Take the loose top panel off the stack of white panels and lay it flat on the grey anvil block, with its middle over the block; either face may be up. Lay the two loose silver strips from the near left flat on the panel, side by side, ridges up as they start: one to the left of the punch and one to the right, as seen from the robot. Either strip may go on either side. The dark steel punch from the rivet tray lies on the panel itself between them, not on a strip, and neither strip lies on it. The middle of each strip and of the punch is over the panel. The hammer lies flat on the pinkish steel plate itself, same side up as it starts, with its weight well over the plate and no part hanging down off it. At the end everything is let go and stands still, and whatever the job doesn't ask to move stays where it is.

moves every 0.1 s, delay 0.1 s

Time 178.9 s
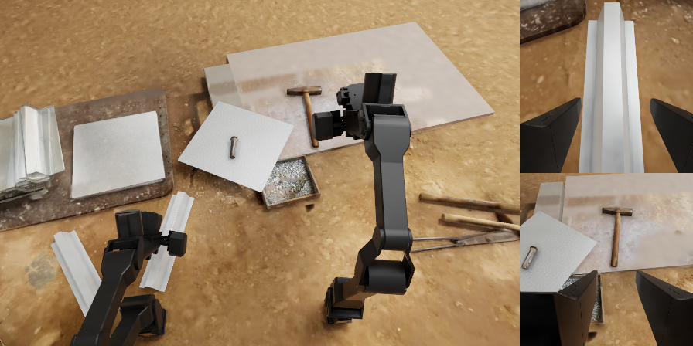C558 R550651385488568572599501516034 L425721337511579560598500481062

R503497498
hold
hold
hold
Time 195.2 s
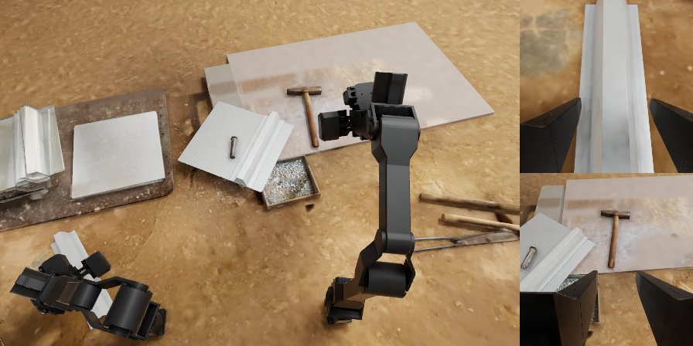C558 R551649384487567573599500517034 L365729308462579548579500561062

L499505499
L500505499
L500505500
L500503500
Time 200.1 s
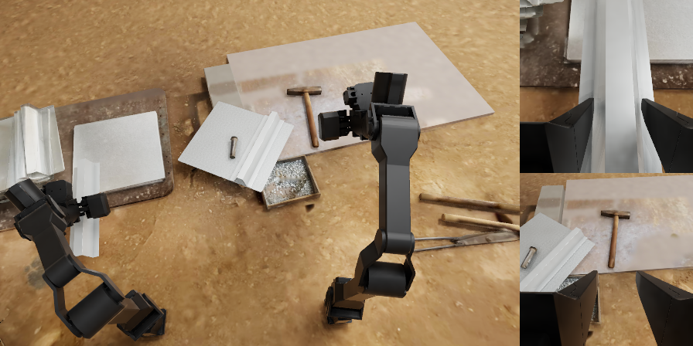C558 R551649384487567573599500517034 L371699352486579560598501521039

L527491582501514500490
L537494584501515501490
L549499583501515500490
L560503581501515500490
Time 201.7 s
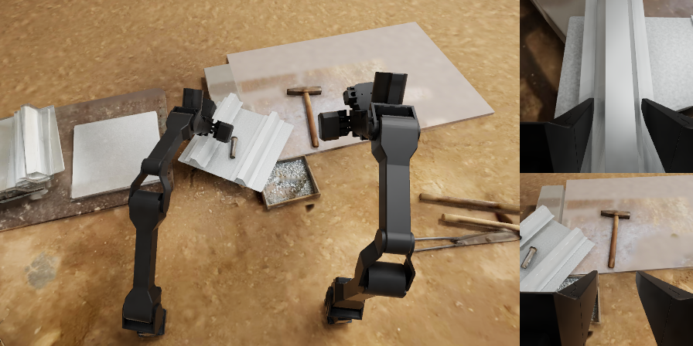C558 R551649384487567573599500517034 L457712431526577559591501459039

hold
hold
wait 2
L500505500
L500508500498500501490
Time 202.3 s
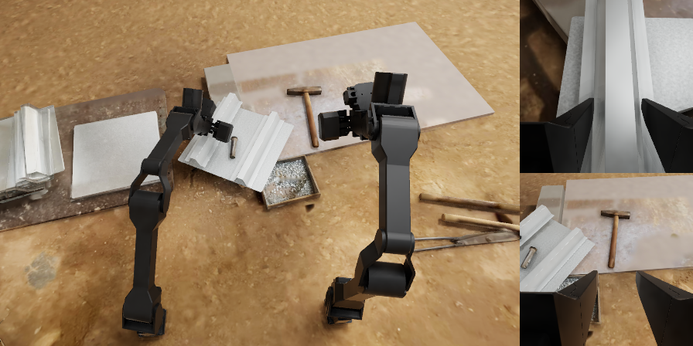C558 R551649384487567573599500517034 L457712431525577559591501460039

L500511500497500501490
L500509500497501501490
L499508500
L500508500
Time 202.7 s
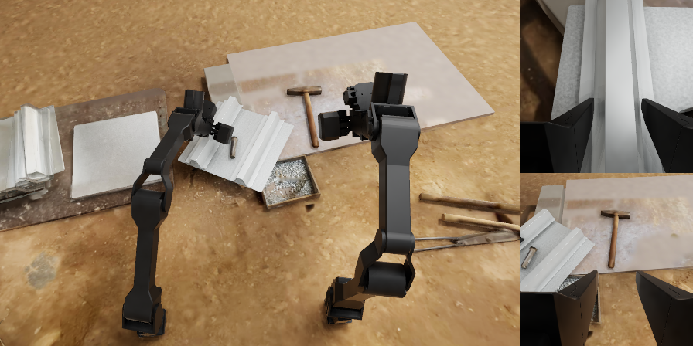C558 R551649384487567573599500517034 L457716431525579556591500459039

L501506500
L501505500
L501503499500500500518
L500502499500500500518
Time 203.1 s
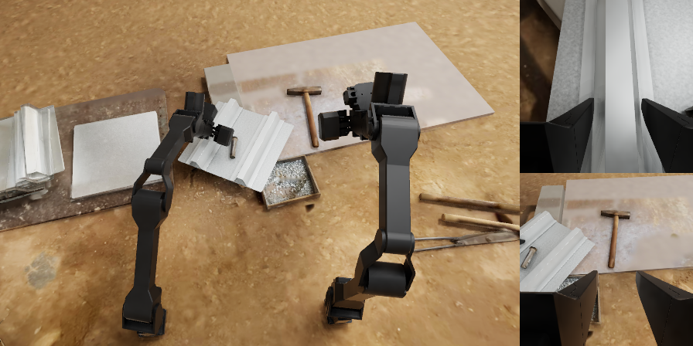C558 R551649384487567573599500517034 L457718431525579556591500459039

L500500499500500500518
hold
L500492498
L499484497
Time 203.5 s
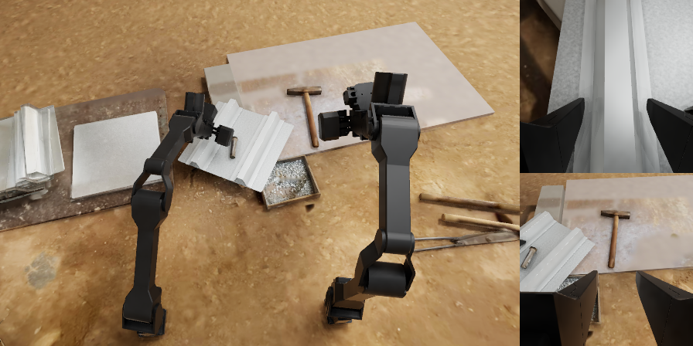C558 R551649384487567573599500517034 L457718431525579556591500459056

L496471491
L493463484501500499500
L490462474
L487463468502500499500
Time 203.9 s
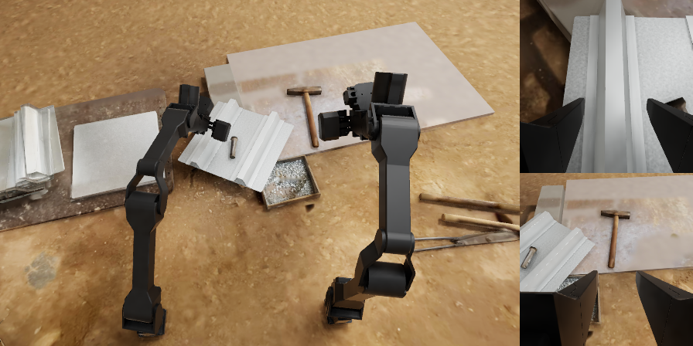C558 R551649384487567573599500517034 L455705427525578557591500460056

L487471469
L488478472
L494488484
L499498494
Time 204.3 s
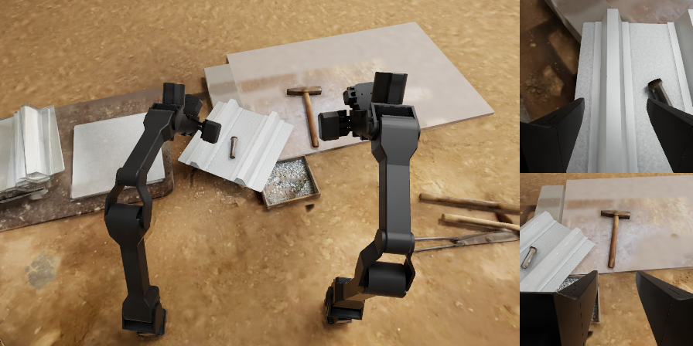C558 R551649384487567573599500517034 L450693416525577559592500460056

hold
L500502499
L500502499
hold
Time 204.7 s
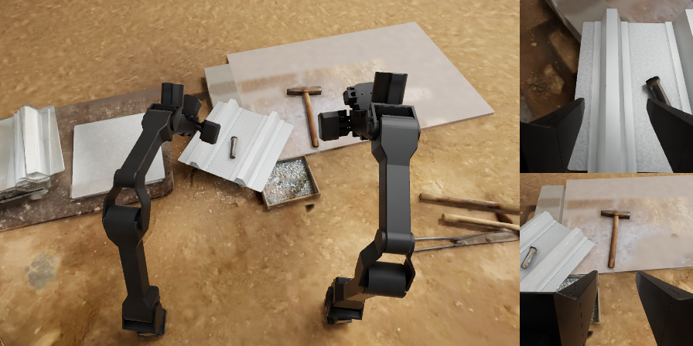C558 R551649384487567573599500517034 L450693415526577559591500460056

hold
hold
hold
hold
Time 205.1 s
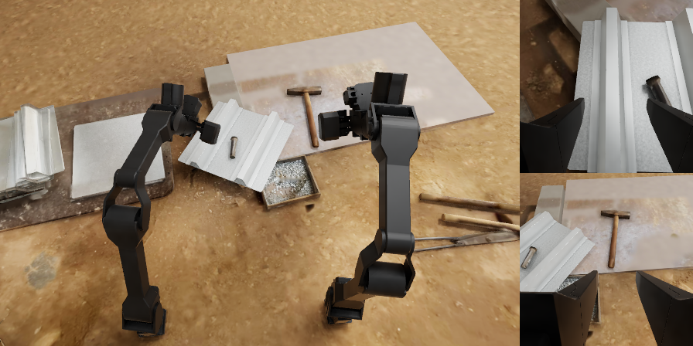C558 R551649384487567573599500517034 L450693415526577558591500460056

hold
hold
hold
hold
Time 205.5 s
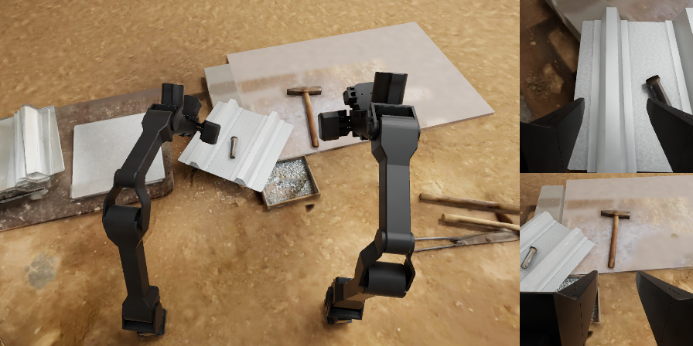C558 R551649384487567573599500517034 L450693415526577558591500460056

hold
hold
hold
hold
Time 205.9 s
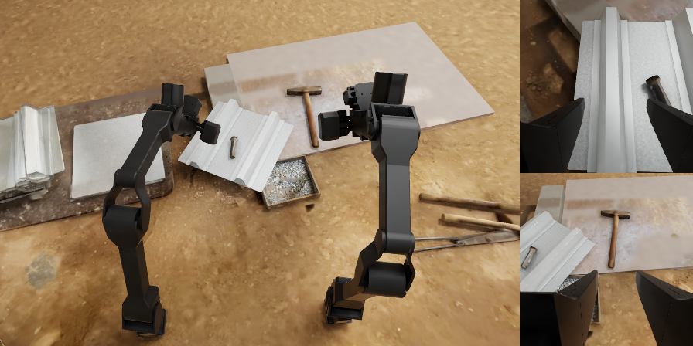C558 R551649384487567573599500517034 L450693415526577558591500460056

done
